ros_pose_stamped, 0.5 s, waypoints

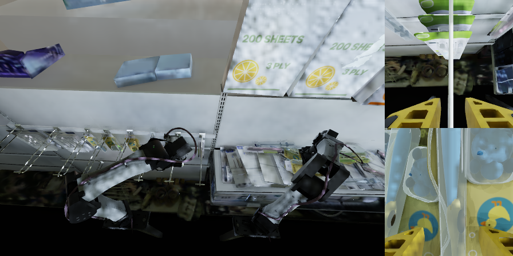R 305 -598 115, 14 -19 -97, -99 5 -15, 46. L 235 96 229, 51 0 -86, -1 -100 -1, 20. Camera -99 -8 882, 62 2 -79, 5 -100 1
right_pose: {position: {x: 0.3050, y: -0.5978, z: 0.1145}, orientation: {x: 0.678, y: -0.726, z: 0.115, w: 0.014}}
right_gripper: {position: 0.0459}
left_pose: {position: {x: 0.2348, y: 0.0956, z: 0.2292}, orientation: {x: -0.964, y: 0.004, z: -0.266, w: 0.003}}
left_gripper: {position: 0.0203}

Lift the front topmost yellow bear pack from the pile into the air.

right_pose: {position: {x: 0.3033, y: -0.5988, z: 0.1089}, orientation: {x: 0.679, y: -0.724, z: 0.116, w: 0.025}}
right_gripper: {position: 0.0455}
left_pose: {position: {x: 0.2320, y: 0.1013, z: 0.2351}, orientation: {x: -0.961, y: 0.003, z: -0.275, w: 0.007}}
left_gripper: {position: 0.0199}
